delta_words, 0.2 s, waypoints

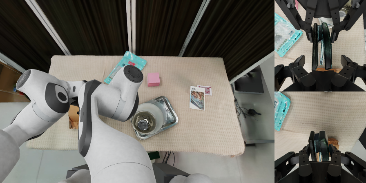R -147 706 217, -42 91 -2, 5 0 -100, 44. L -205 703 212, 43 90 3, 8 0 -100, 85. Camera 877, 1 93 37, 100 -1 0

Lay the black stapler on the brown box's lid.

R right 0 close 40 L right 8 down 11 away 3 tipaway 0 close 4
